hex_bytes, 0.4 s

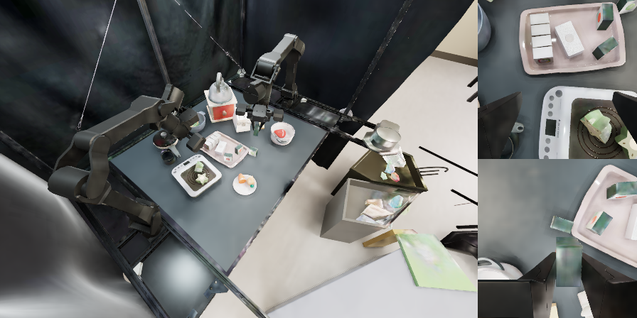R 81 532 580, -7 98 -18, -98 -3 19, 18. L -176 528 500, 31 89 33, 73 0 -68, 86. Camera 676, 0 79 61, 100 -1 0

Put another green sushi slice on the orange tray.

7C2D3FBC579A83996BDD6800800800800800800000
